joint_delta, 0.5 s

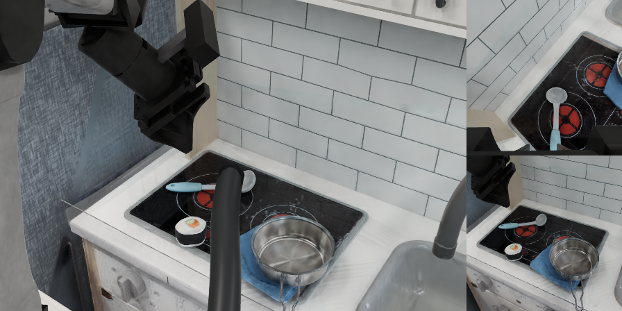R joints 27 107 77 -38 36 73, 400 129 86, 54 -39 -75, -74 -64 -19, 33. Camera -105 -299 513, 68 46 -57, 56 -83 0

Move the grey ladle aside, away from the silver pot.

R511549525474512565499
